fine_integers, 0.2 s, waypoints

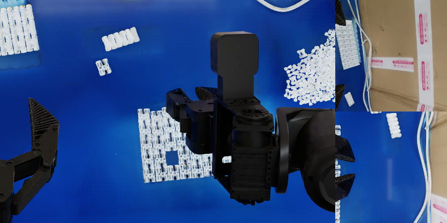R 266 -46 16, 42 -2 -91, -4 -100 0, 23. L 274 226 200, 81 -13 -58, -16 -99 -1, 95. Camera 158 180 847, 10 -22 -97, -14 -97 21
26649,-4600,1585,30562,-604,6767,2268,27403,22628,20033,27220,-2236,14088,9460

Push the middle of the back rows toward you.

25959,-4891,1619,30563,-638,6736,2232,27403,22628,20033,27220,-2236,14088,9460
